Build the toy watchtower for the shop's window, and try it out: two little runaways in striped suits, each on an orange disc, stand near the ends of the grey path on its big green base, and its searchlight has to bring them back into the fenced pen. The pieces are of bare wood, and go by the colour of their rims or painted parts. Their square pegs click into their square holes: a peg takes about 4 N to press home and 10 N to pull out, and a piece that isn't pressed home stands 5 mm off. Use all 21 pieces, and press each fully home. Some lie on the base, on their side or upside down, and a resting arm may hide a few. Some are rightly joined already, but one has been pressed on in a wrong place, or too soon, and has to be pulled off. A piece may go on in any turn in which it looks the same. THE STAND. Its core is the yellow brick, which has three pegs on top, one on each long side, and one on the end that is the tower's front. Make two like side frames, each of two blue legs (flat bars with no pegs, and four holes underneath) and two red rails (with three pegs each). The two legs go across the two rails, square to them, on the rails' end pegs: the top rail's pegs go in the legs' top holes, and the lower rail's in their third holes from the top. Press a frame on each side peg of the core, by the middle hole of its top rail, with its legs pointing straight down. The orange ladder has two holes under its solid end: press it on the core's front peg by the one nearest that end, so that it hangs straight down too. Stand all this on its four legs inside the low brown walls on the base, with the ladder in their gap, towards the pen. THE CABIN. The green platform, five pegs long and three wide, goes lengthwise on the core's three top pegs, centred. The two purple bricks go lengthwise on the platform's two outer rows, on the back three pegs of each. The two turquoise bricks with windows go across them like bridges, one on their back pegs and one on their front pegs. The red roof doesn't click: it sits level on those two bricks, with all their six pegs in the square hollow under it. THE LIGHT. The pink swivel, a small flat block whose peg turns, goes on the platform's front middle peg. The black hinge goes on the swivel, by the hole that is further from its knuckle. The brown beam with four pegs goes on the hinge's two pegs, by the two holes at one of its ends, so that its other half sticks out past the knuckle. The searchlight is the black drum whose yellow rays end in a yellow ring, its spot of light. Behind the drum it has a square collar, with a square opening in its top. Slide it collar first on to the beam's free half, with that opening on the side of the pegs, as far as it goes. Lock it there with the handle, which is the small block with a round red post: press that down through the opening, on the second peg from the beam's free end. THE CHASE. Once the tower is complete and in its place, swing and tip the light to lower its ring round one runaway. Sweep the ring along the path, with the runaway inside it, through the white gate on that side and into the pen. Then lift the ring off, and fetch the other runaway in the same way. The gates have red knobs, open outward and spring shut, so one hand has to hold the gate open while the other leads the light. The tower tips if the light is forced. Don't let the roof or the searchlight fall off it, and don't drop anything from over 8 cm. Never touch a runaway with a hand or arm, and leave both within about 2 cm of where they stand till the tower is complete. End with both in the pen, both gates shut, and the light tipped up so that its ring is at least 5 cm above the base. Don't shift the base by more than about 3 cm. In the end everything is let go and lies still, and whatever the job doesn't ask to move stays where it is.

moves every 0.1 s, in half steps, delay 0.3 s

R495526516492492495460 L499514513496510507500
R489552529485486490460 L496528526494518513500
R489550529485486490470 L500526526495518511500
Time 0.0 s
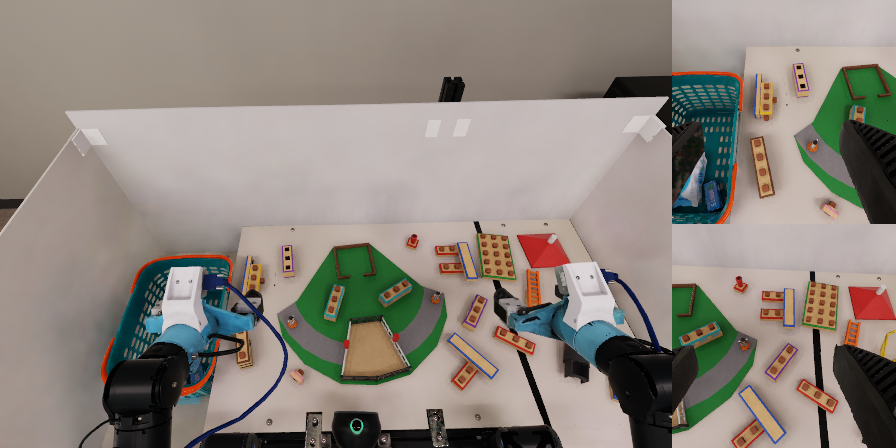C550 R586641327499563577600497504093 L445641328504563578600497497092

R489560529483484489489 L507532535493524512500
R486566529483480489500 L504530543491526514500
R486564526483480489500 L501528540493524515500
R485570524482480491500 L499532542493526515500
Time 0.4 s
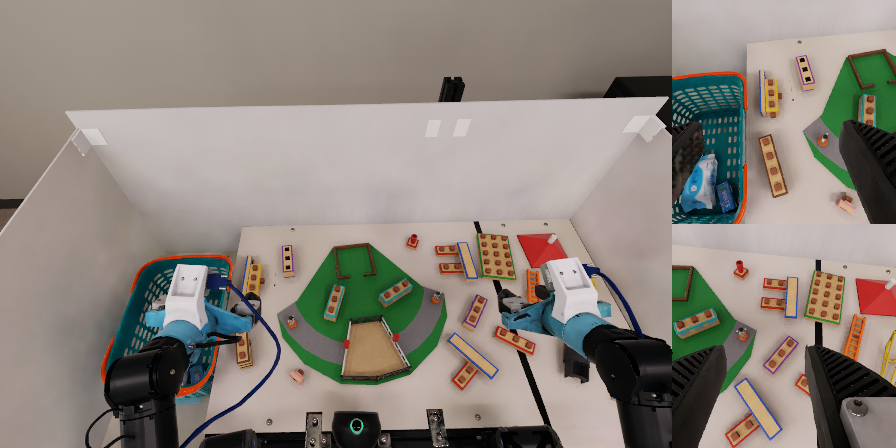C550 R585648329498569572599493509052 L444645330505566575599504490092

R487576520480478490500 L497534546493526515500
R487574518480478490500 L497532546493526515500
R487580513479478492500 L499534547493526515500
R486584510479478492500 L499536547494528517500
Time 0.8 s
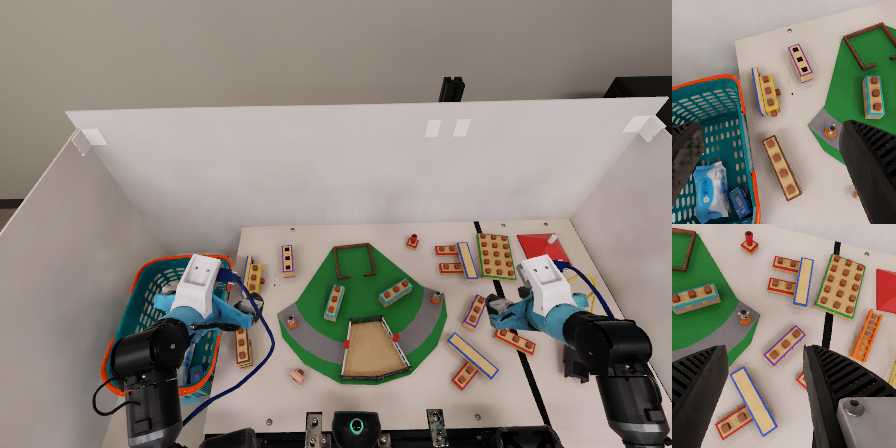C550 R583658333495576564597489521051 L444650335509570570596512476092

R487578509481478493500 L500532545495526516500
R488582504480476494500 L500534545493526515500
R487584499480476494500 L499536547492528516500
R488582497480478494500 L500532545493526515500
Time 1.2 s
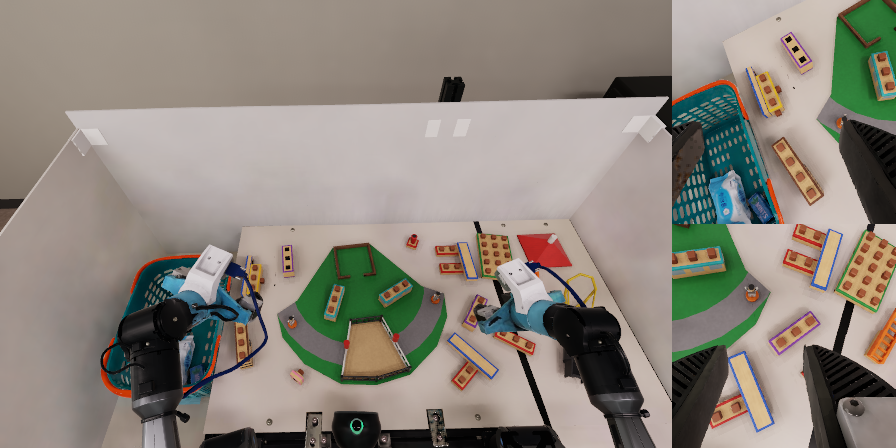C550 R581672335491584553593488534051 L443656342512575565590520461092

R489582491479478496500 L501528548495526516500
R488582485479476496500 L501528548496526518500
R487582483481476497500 L499528547496526518500
R487582475479476499500 L495530546496526518500
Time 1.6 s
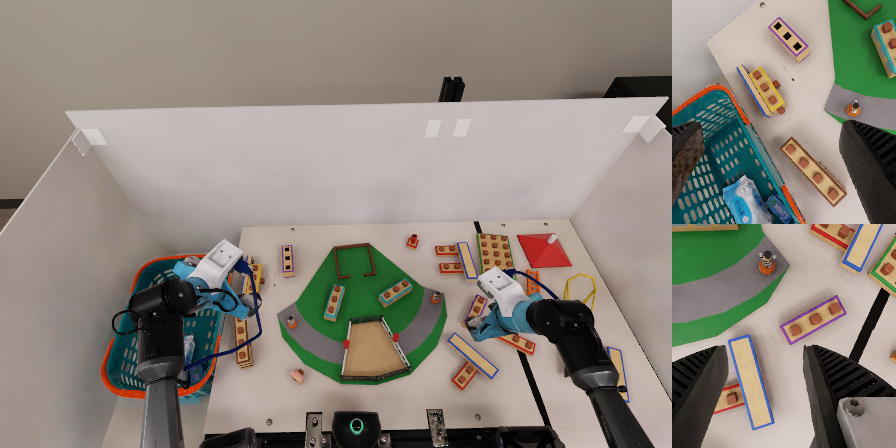C550 R579685334488591541588490547051 L442663347514581557581524446092

R488582471478476501500 L495532546493528519500
R490580468478476501500 L495532546494526517500
R493554477486484500500 L498520534497518512500
R497528489493492500500 L498522534496520514500
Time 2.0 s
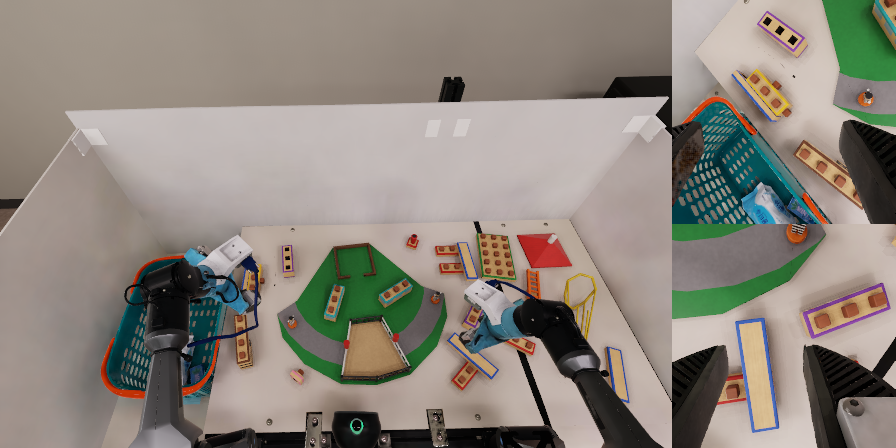C550 R577699331485595528581496559051 L442669354514585551569528434092

R498508499 L497524538495522516500
R498504499 L498528541494524517500
R498504499 L498522529497516512500
R498504499 L498518525498514511500
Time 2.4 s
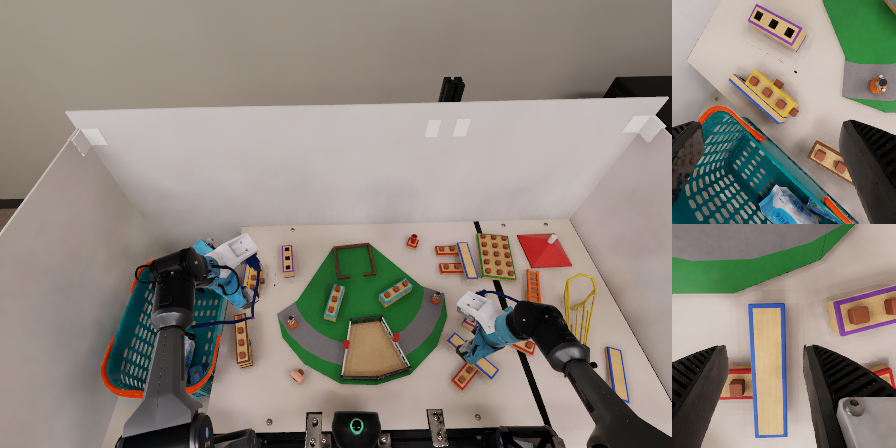C550 R576706327483597519575500566051 L441673358513588546559530425092

R498504499 L498514525499512509500
L500514526497514508500
L500512526497512508500
L500512523499512506500
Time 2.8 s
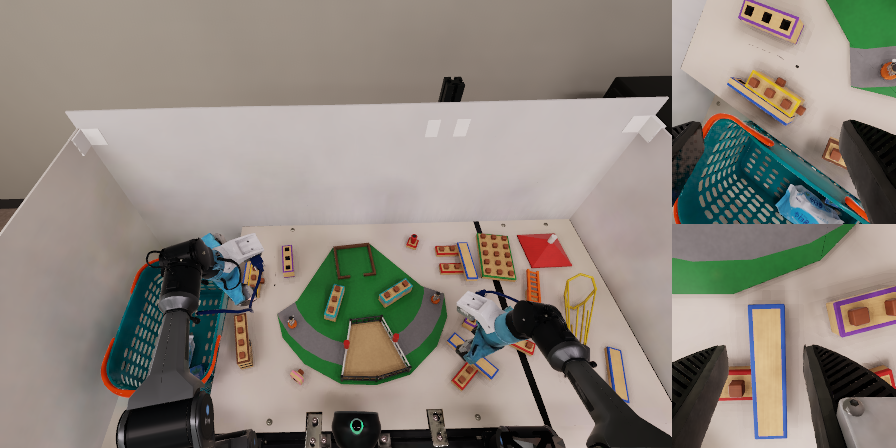C550 R576706328483597519575500566051 L440677362511590541549531418092

L502512520499510506500
L503512518497510508500
L502510515499508506500
L501506513500506504500
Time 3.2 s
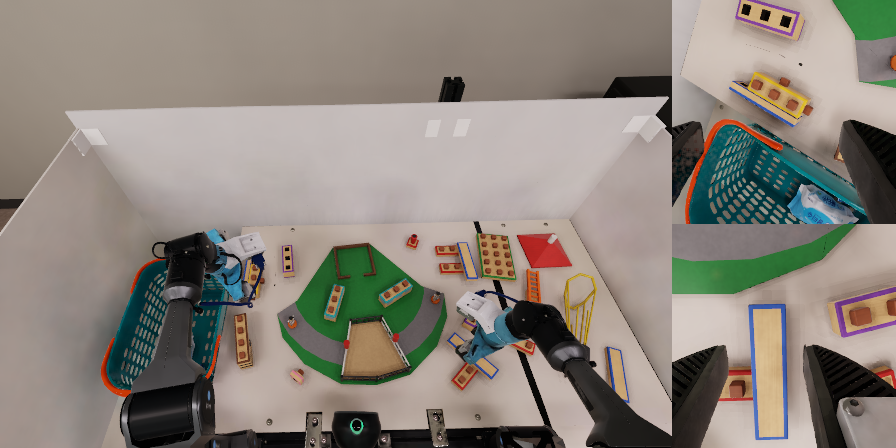C550 R576707327483597519575501566051 L440679365510591539542532415092

L501504510
L502500508
L504500509
L504500509
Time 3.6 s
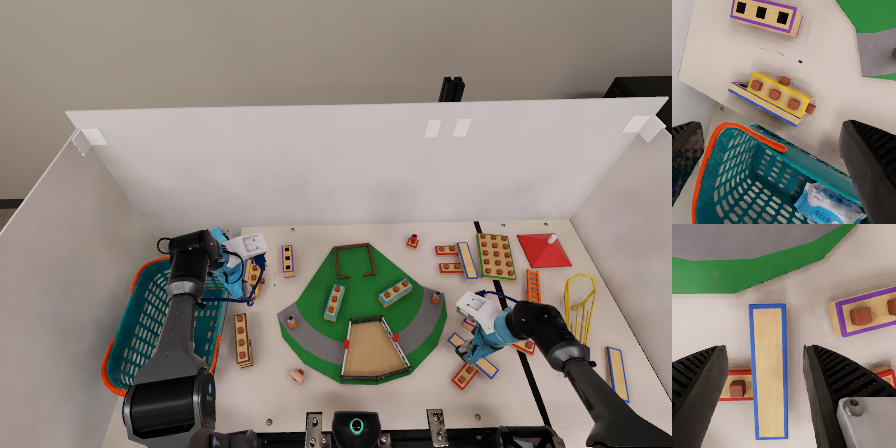C550 R576707327483597519575501566051 L439681366509592538538532413092

L503500507
L501500506
L501500506
hold
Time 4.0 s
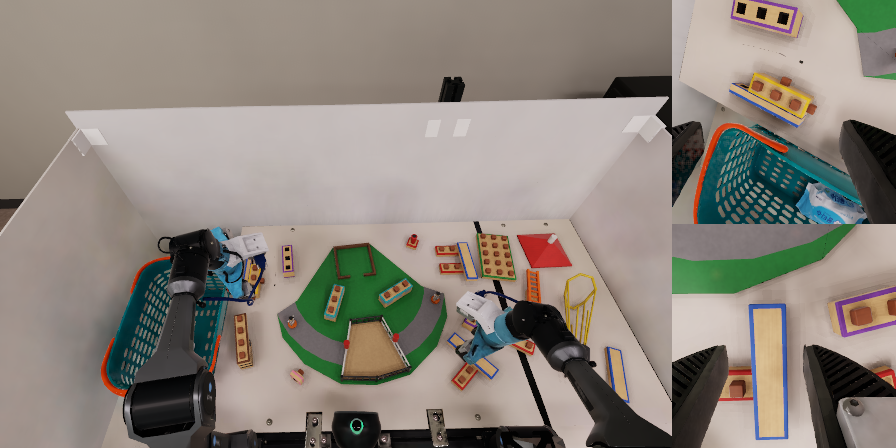C550 R576707327483597519575501566051 L440681367509592538537532413092

hold
hold
hold
hold
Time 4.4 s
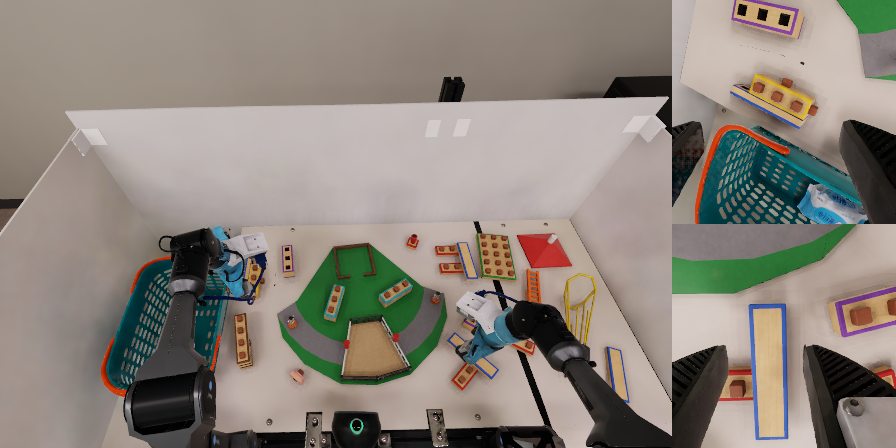C550 R576707327483597519575501566051 L440681367509592538537532413092

R498518499
R497534501500498500500
R497532501
R497530501
R498526503
R498524503
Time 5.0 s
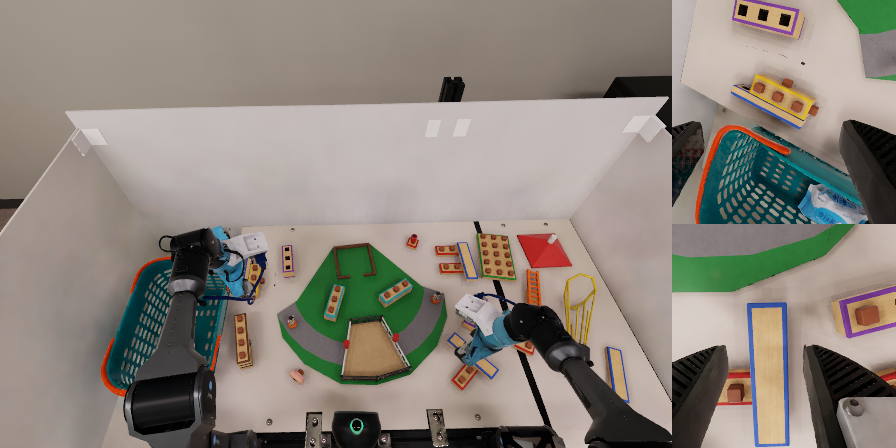C550 R576710327483597518575501566051 L440681367509592538537532413092

R499522502
R499518502
R497518501
R497516501
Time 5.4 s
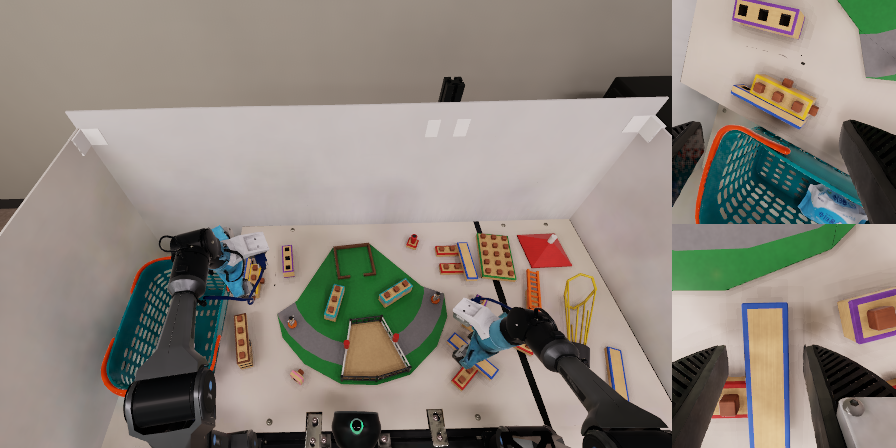C550 R576715327483597518575501566051 L440681367509592538537532413092

R499514502
R500510500
R500506500
hold
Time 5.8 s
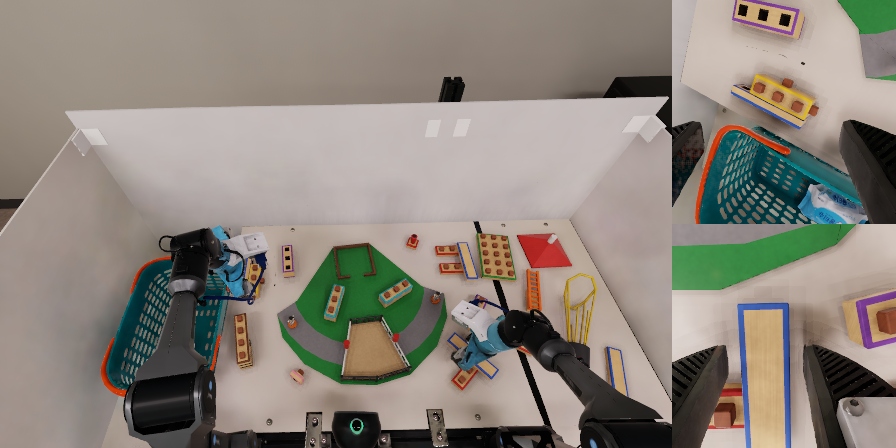C550 R576718327483597518575501566051 L440681367509592538537532413092

hold
hold
R500500500500498500460
R500500500500500500460
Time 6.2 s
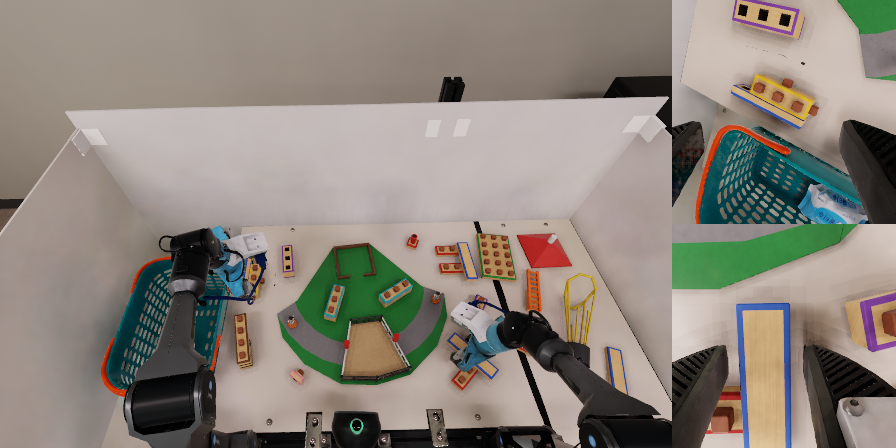C550 R576719327483597519575501566051 L440681367509592538537532413092

R500500500500500500463
R500500500500500500470
R500500500500500500470
R500500500500500500470
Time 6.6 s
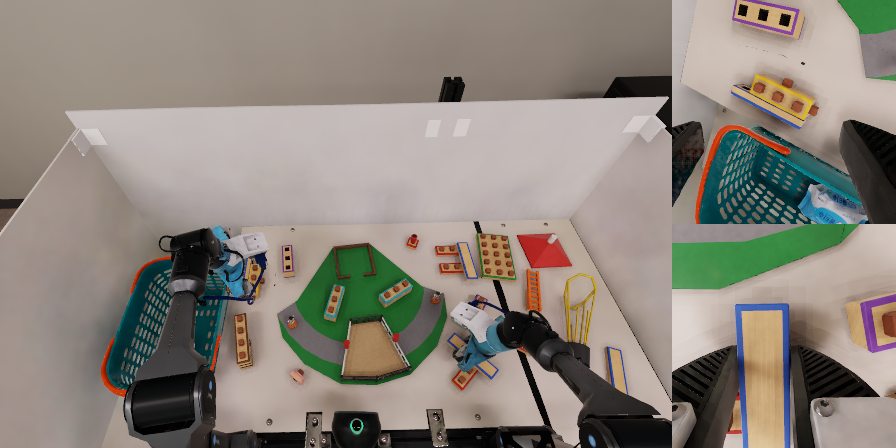C550 R576719327482597519575501567031 L440681367509592538537532413092

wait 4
R502478501500508500490
R502458501501516498490
R512454500503530499490
R522458502503540499490
R537468502503546499490
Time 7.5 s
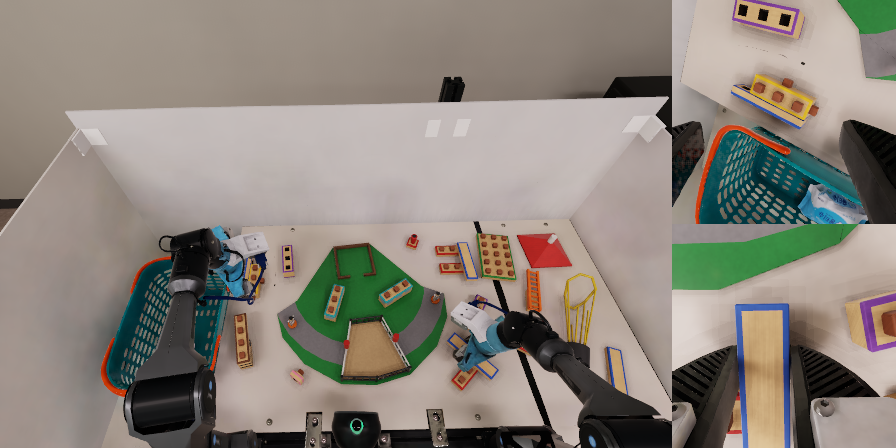C550 R576718327483597519576501565031 L440681367509592538537532413092

R546472503503548499490
R563474502502550497490
R571476500502550497490
R577478498502548497490
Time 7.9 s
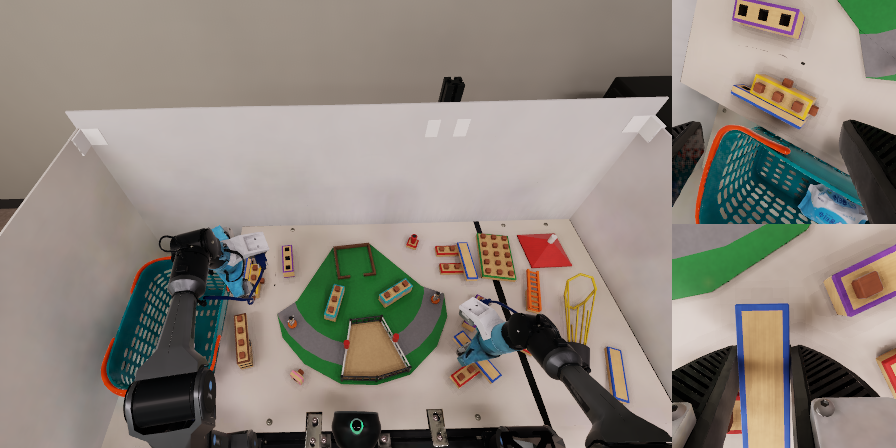C550 R578713326486597521588502547031 L440681367509592538537532413092

R578480500504548498490
R575480500504548498490
R571482500504548498490
R575482500505548496490
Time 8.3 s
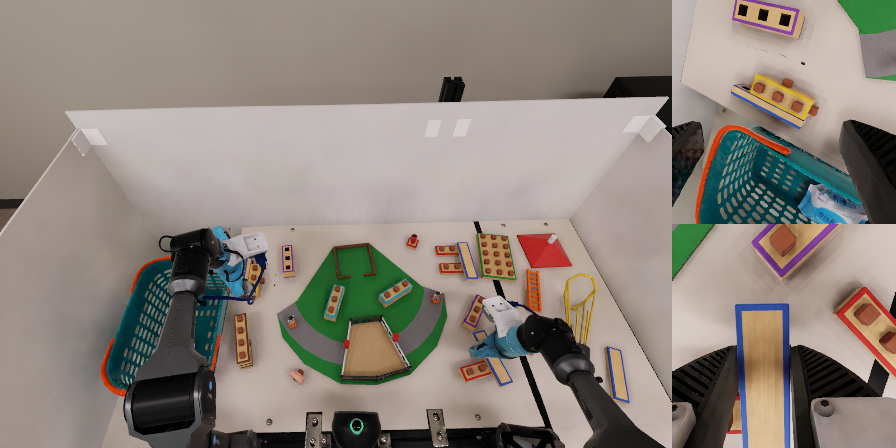C550 R589712325493597523598502520031 L440681367509592538537532413092

R581482499503546495490
R563484502503532495490
R558486501502532497490
R554490501502532497490
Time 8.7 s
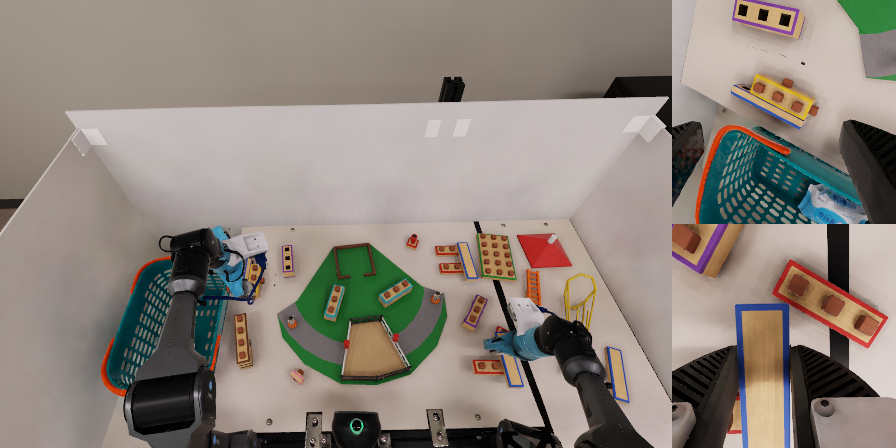C550 R601711324501597525599502490031 L440681367509592538537532413092

R551492501502530497490
R547492504503532495490
R543494506503534495490
R539494506503532495490
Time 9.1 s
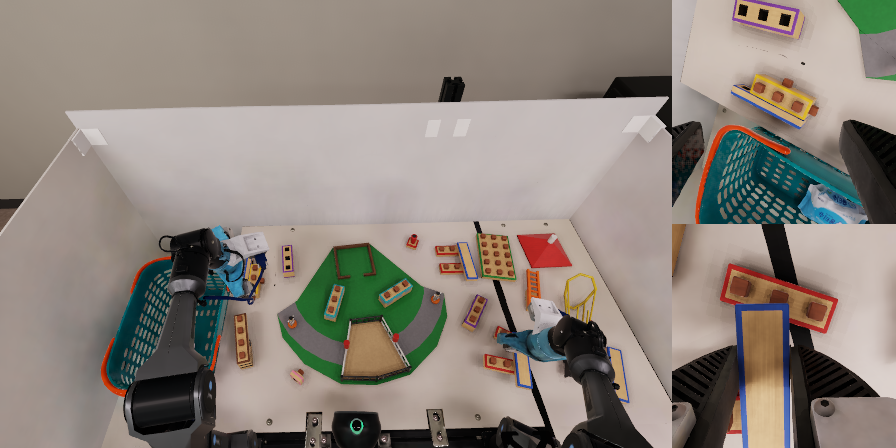C550 R608711323505597524597502474031 L440681367509592538537532413092

R529498506503526495490
R524500508503520495490
R518506509503516495490
R513510506502516497490
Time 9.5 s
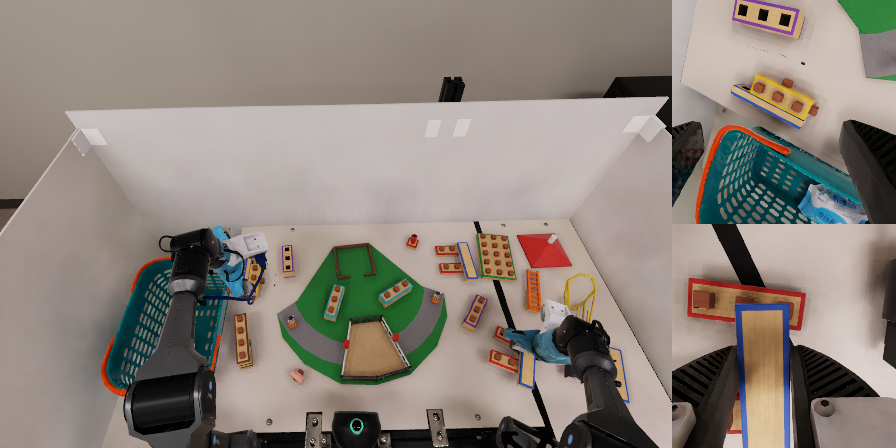C550 R612711322509597522591501458031 L440681367509592538537532413092

R510512504502514497490
R507508500501508498490
R506502501
R506498501
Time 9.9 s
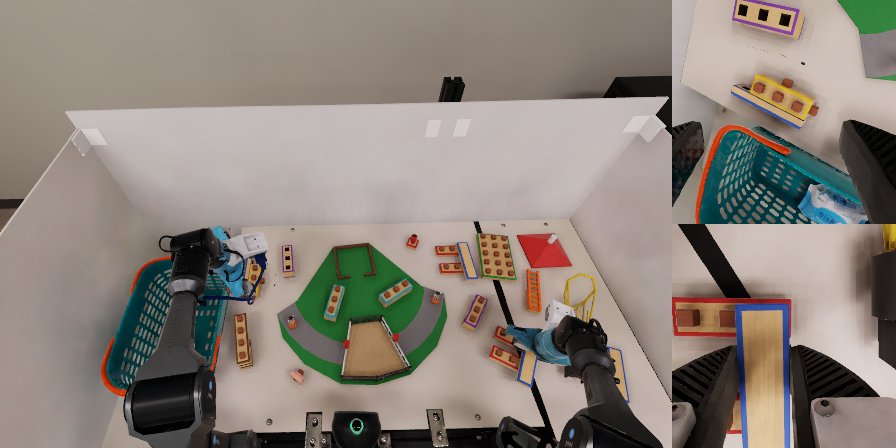C550 R614713323512597522586501449031 L440681367509592538537532413092

R506498501
R506498501
R505498503
R505498503
R504498500
R503498502
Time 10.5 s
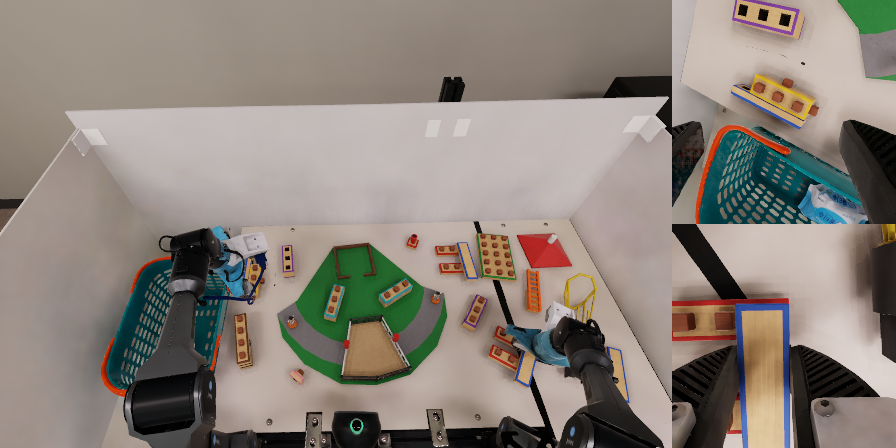C550 R614714323513597522584501446031 L440681367509592538537532413092

hold
hold
hold
R502504504
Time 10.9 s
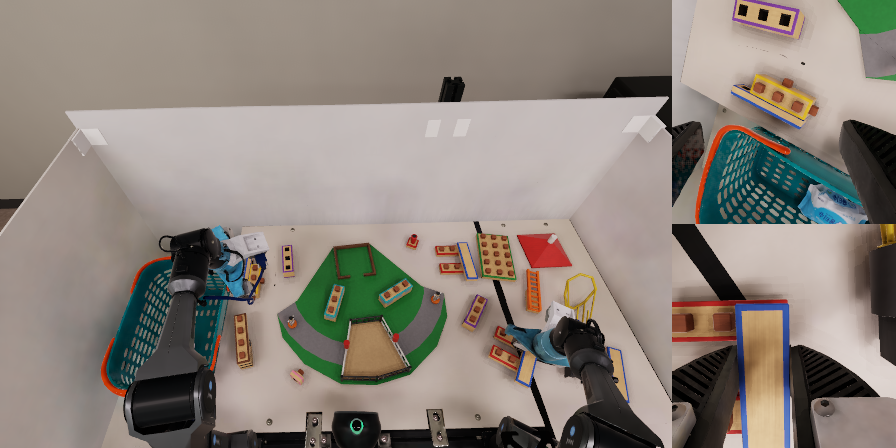C550 R615714323513597522584501446031 L440681367509592538537532413092

R503508507
R503508507
R501506503
hold
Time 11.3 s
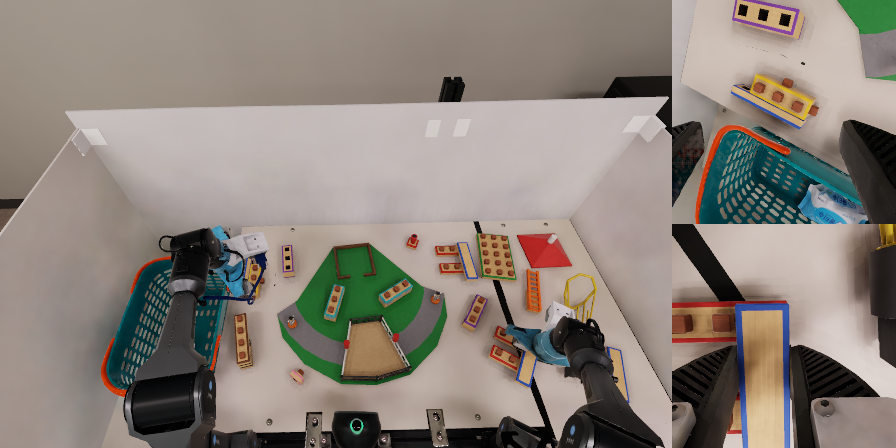C550 R615714323513597522584500446031 L440681367509592538537532413092

hold
hold
R499502497
hold
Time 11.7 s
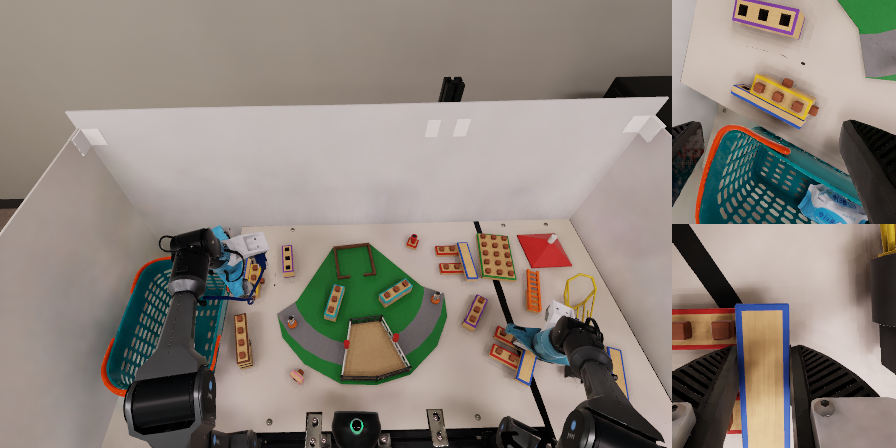C550 R615715324513597522584500447031 L440681367509592538537532413092

hold
hold
hold
R499502497
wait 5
R498502499
R498504499
R498508499
R500508500
R500506500
R498504499
R495504497499498502490
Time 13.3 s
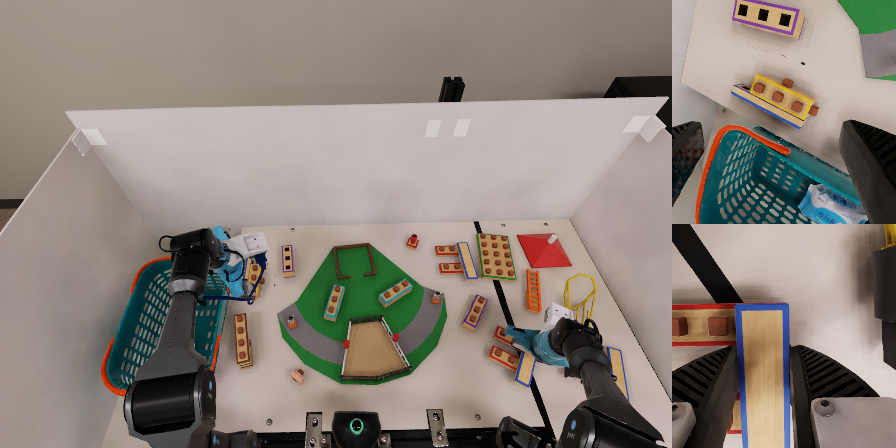C550 R615716323513597522585500447031 L440681367509592538537532413092

R492502497
R498502496
R507502493497502498490
R502506497498502499490
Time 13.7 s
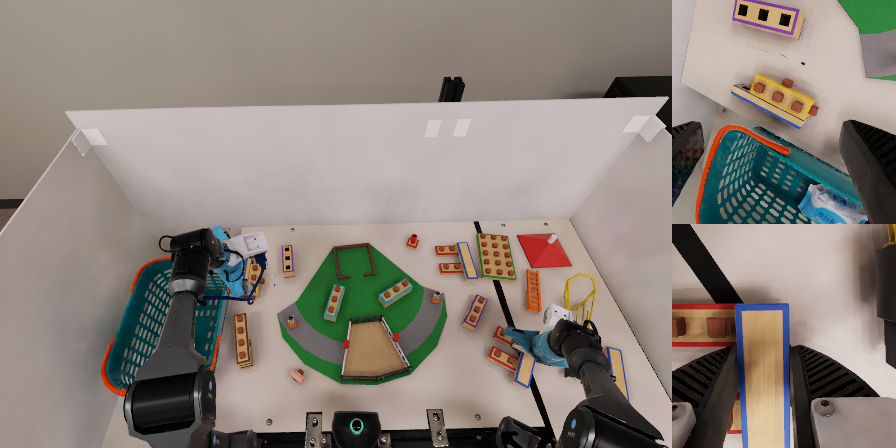C550 R615717323513597522585500447031 L440681367509592538537532413092

R496510502501502503490
R487526487497500505490
R478538472492500505490
R473544460489500510490
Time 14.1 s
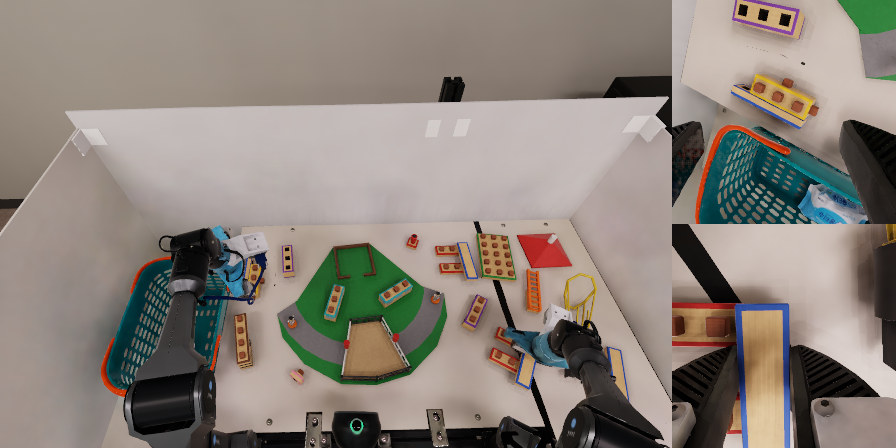C550 R615717323514597521585500447031 L440681367509592538537532413092

R471546449485502517490
R472540454478500517490
R474534462472500515490
R472532461473500509490
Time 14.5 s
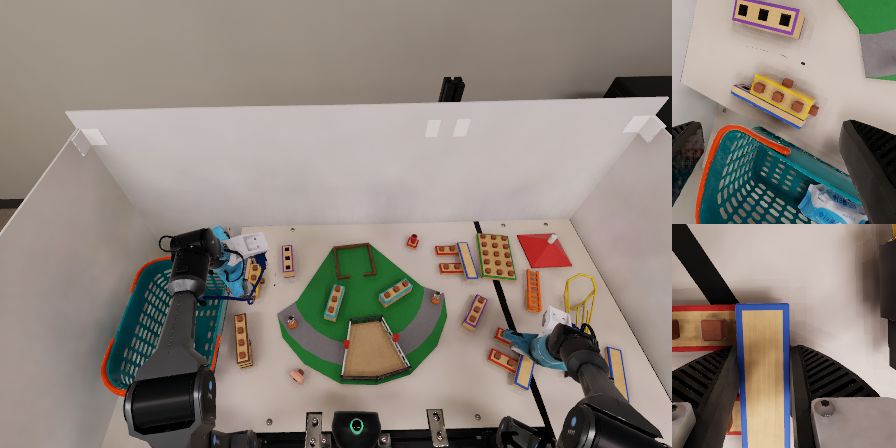C550 R615719323514596523585500447031 L440681367509592538537532413092

R473534460477500502490
R488512485493500500490
R504492512504502500490
R501496506
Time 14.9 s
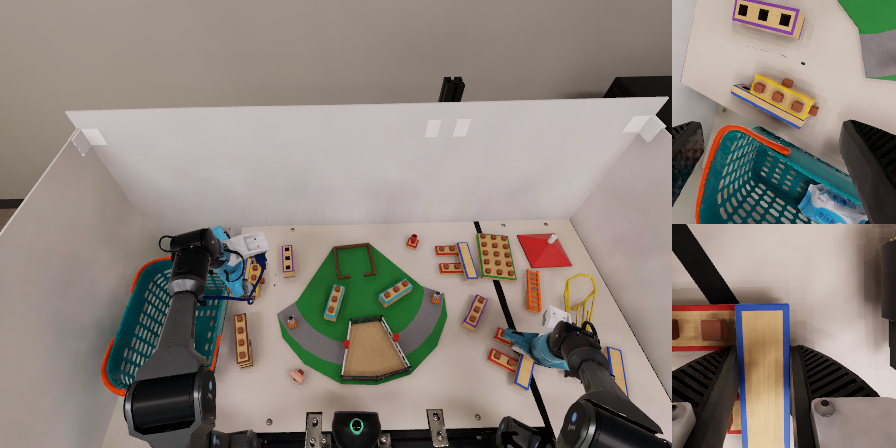C550 R615719323514597521585500447031 L440681367509592538537532413092

R498502503
R498502503
R498500503
hold
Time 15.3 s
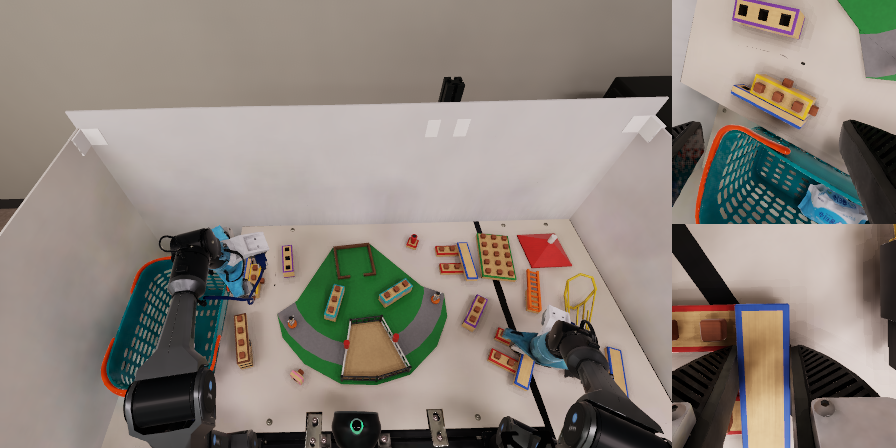C550 R615719323514597521585499447031 L440681367509592538537532413092

hold
hold
hold
hold
hold
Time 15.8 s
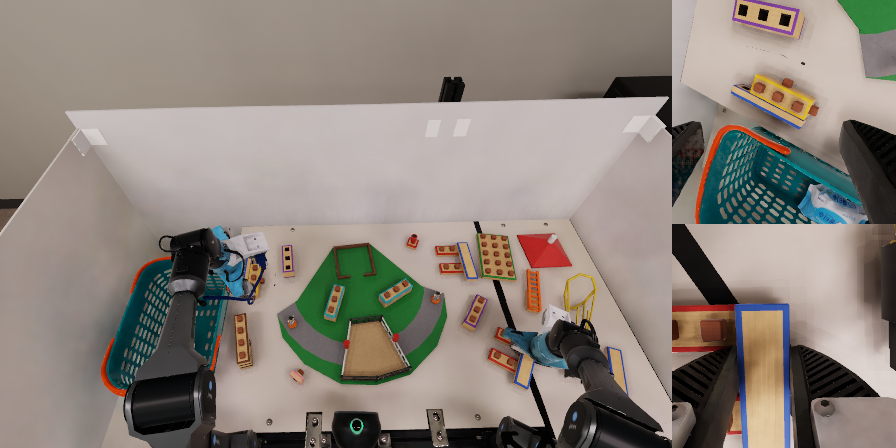C550 R615719323514597521585499447031 L440681367509592538537532413092

R499498502502500501490 L497520512494510506493
R501494506 L495538527488518511493
R501494503503498499514 L493556538482528517500
R501494503501498498506 L492566535480532521500
R502484501 L494566529477532521500
R502474501 L493560522479530518500
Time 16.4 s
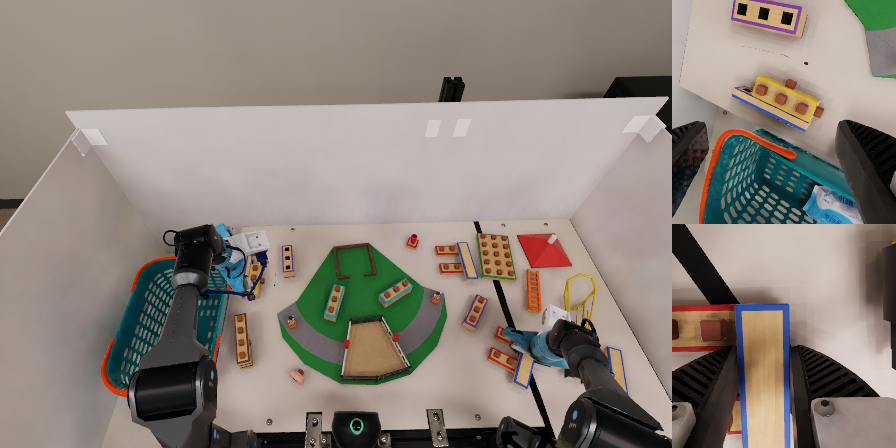C550 R615719323513597521585500447032 L439685372508594534530530410086

R503470502 L494546513483524515500
R505462503 L496538507485520512500
R505460503 L496530502487516509500
R503460502 L497524501489514507500
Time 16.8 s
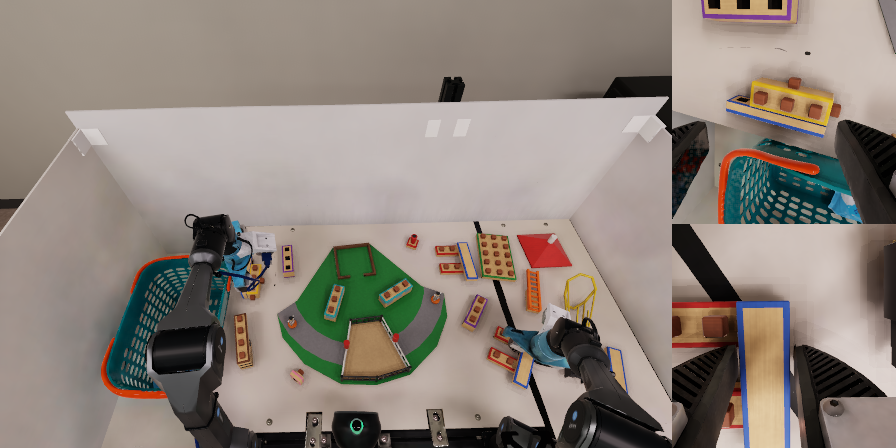C550 R615718323512597520585500447037 L438695378503597525515524404086

R503464502 L497520498491512506500
R504466500 L498516496491510506500
R504470500 L498516496492510505500
R504470500 L498516496492510505500
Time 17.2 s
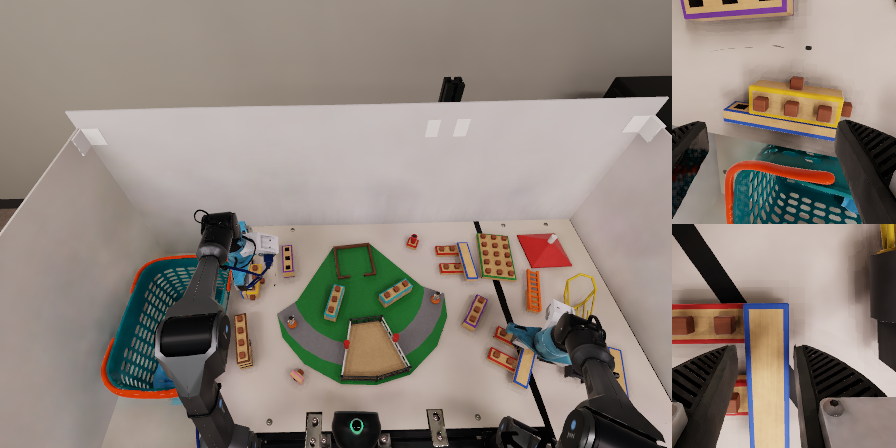C550 R615713323512597520585500447037 L438700380501598521507521402086

R503470502 L498516496492510505500
R503474502 L499512494492508505500
R505480503 L498506492493506503500
R506484501 L499502490493504503500
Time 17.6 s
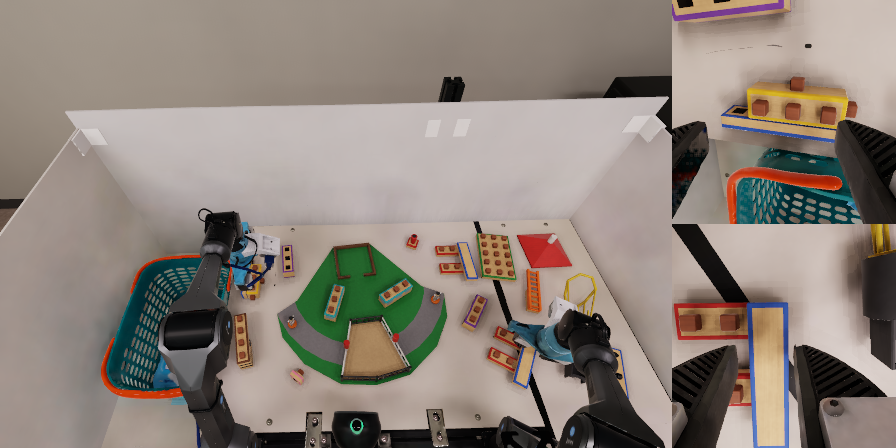C550 R615710323512597520585500447037 L438702381500598519503519402086

R506486501 L499502490494504501500
R503488502 L497502489494504501500
R503488502 L497502489496504502500
R503488502 L499502490
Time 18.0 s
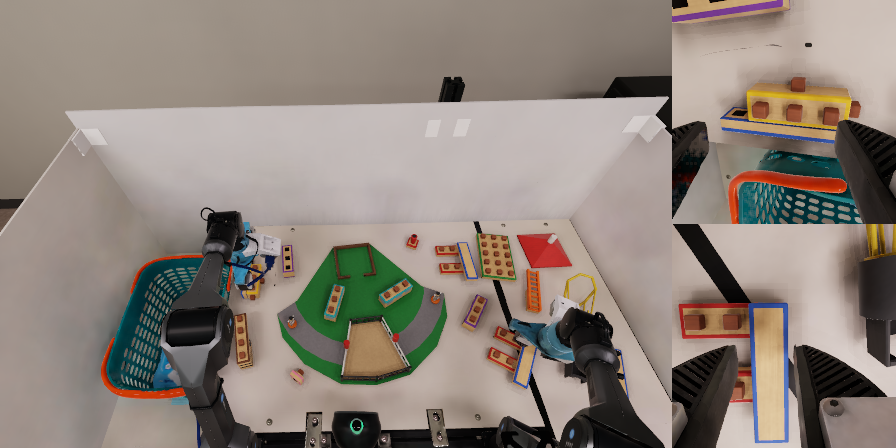C550 R615709323512597520585500447037 L438703382499598518501518402086

R503490502 L499502494
R503494502 L500502493
L500502496
hold
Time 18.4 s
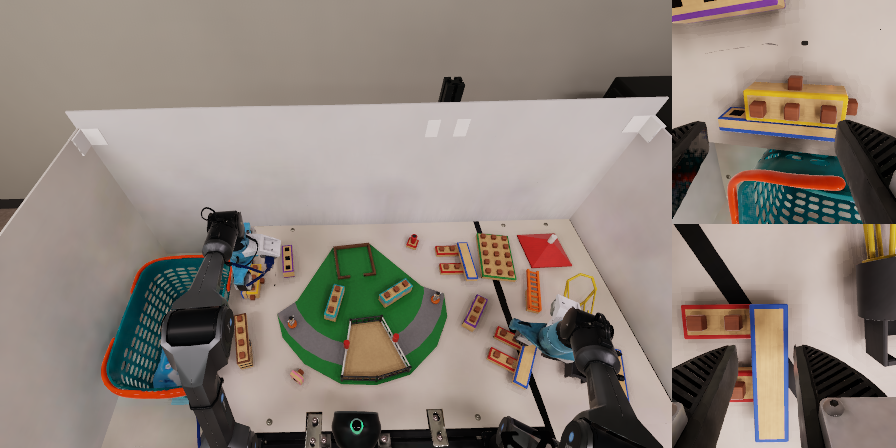C550 R615708324513597521585500447037 L438703381499599517500517401086

hold
hold
L498516496493500500500
L494530494488500500500
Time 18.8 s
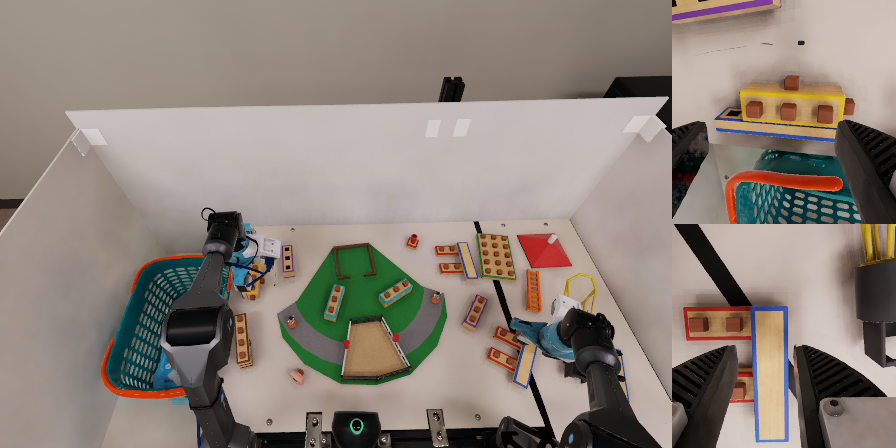C550 R615707324513597522585500447037 L438704381499599516499516401086

L493530496488498500500
L493532500491498499500
L493528503494498499500
L494526506
L496522507496498500500
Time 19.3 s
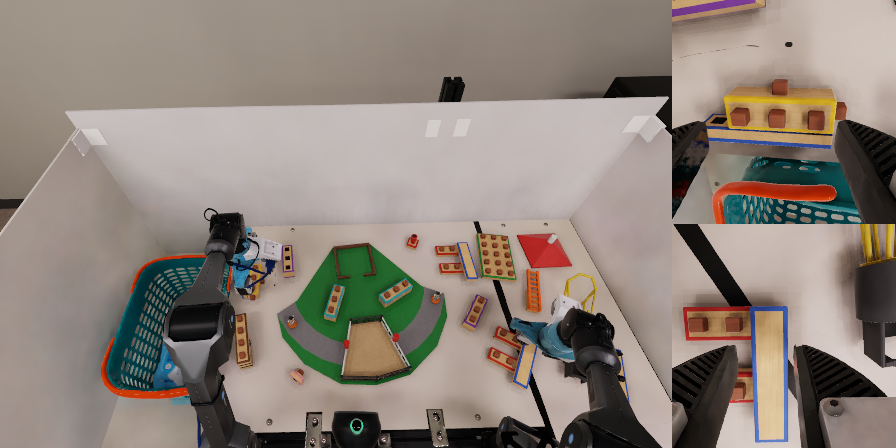C550 R615707324513597522585500447037 L438708379499599510499510401086

L496522507
L495522508498498499500
L493518507
L493516507500498500500
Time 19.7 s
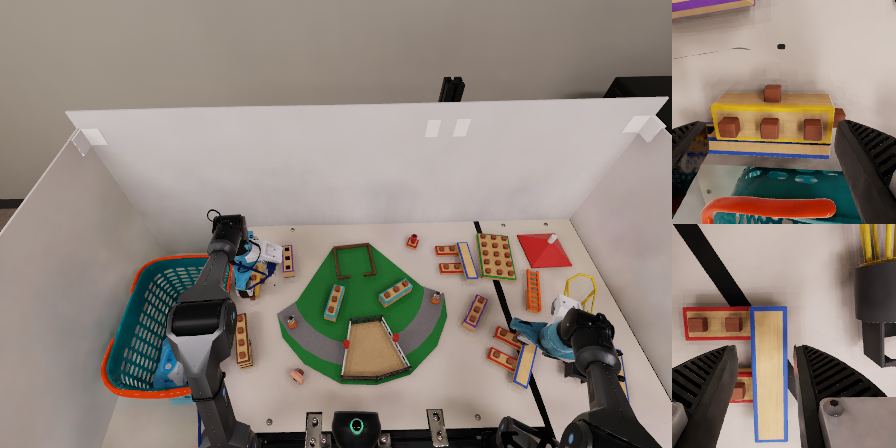C550 R615707324513597522585500447037 L438711379499600507499507400086

L496514507
L496512507
L494510506
L494508506
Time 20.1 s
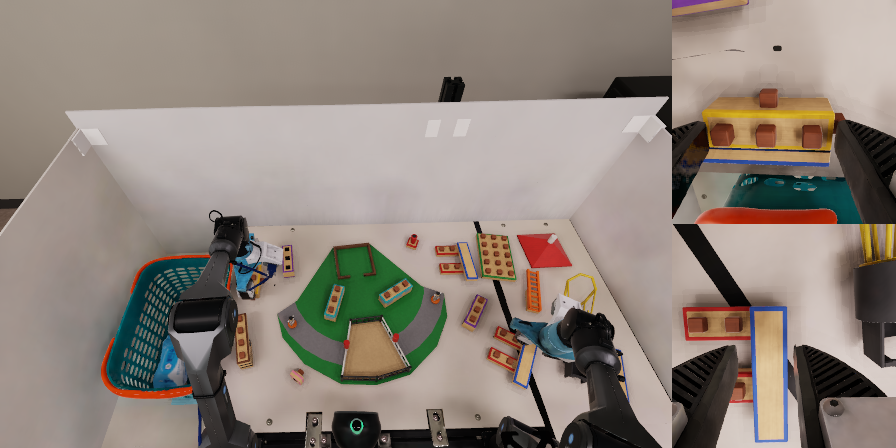C550 R615707324513597522585500447037 L438714378499600505499505400086

L494508506
L494508506
L494506506
L494506506500498500460
L497504505500500500460
L497504505500500500460
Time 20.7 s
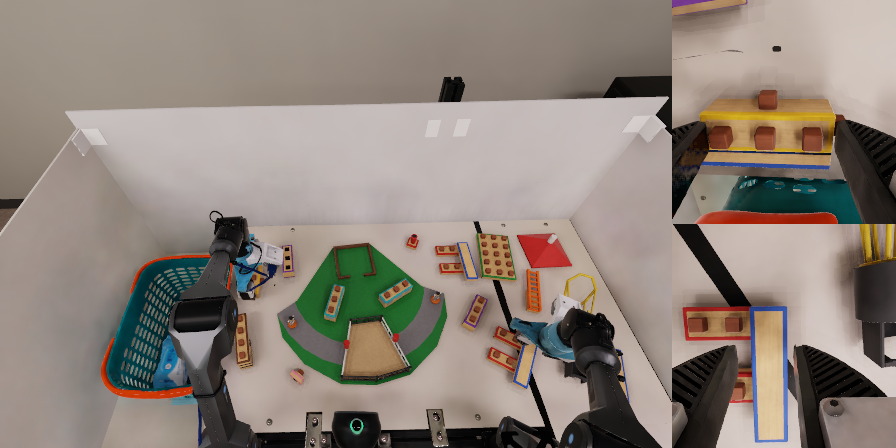C550 R615707324513597522585500447037 L438714378499600505499505400086

L497504505500500500460
L498502503500500500460
L498502503
hold
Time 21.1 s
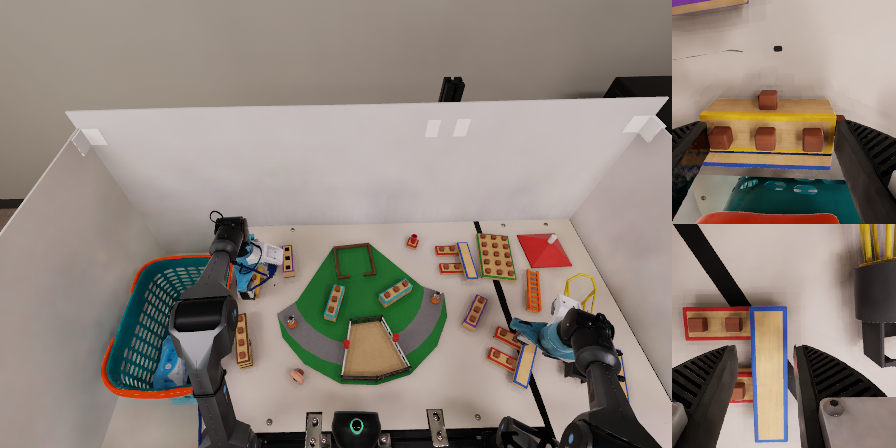C550 R615707324513597522585500447037 L438714379499600505499505400085

hold
hold
hold
R489502529510494495500 L497502501500500500514
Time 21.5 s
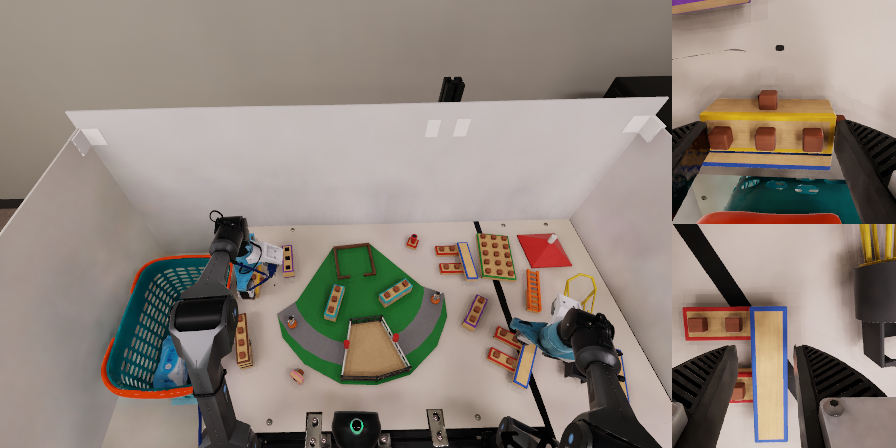C550 R615707324513597522585500447037 L438714379499600505499505400085

R480502558521486489500 L498502499500500500508
R481504557520488491500 L500502500500500500506
R474504560523486493500 L503486499
R465504563526484493500 L504472498
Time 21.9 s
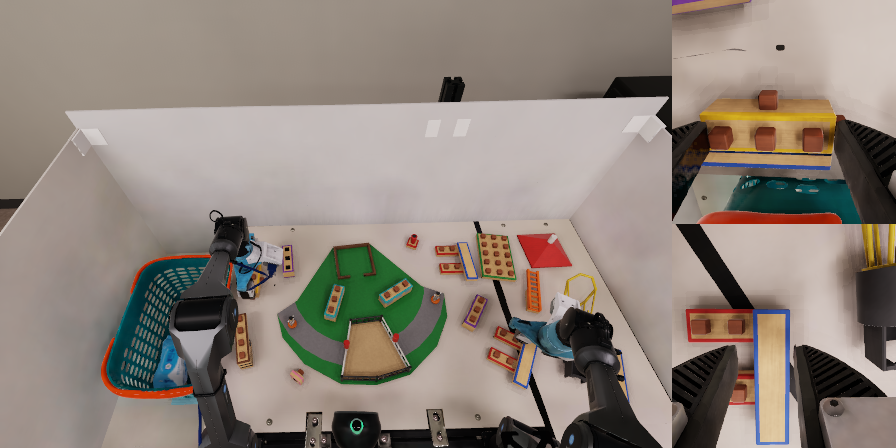C550 R615707326514596524586500449037 L437715379499600504499504400088

R466506559523484493500 L504468498
R457502558525484497500 L504460498506500499500
R449498558527482498500 L503454495510500499500
R451500552524484499500 L504454493512500500500
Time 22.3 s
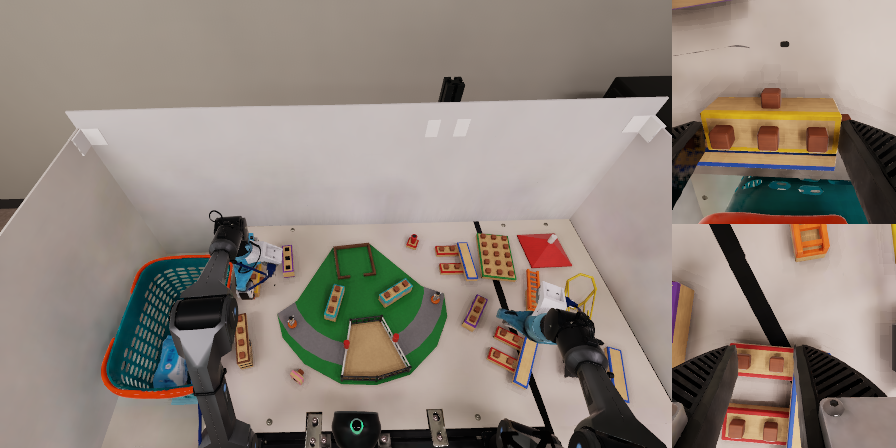C550 R611706337517591539590502457037 L437715380499600505499505400091

R445496550525484502500 L506448494512500500495
R438494551527482503500 L507444497514500500495
R439496544524482503500 L507446497514500500500
R433492538524480503500 L507460497510500499500
